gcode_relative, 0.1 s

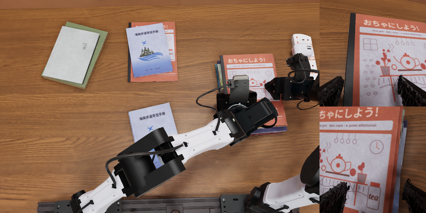R 361 -352 102, 46 27 -84, 15 -96 -23, 64. L 345 -215 97, 80 -18 -57, -7 -97 21, 64. Camera 32 35 897, 32 -1 -95, -3 -100 0

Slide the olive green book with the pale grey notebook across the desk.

T1 G91 G1 X6.0 Y-5.4 Z10.0 A-0.9 B-1.6 C0.2 S63.8
T2 G91 G1 X0.0 Y0.4 Z8.6 A-0.7 B-0.1 C-0.3 S63.6
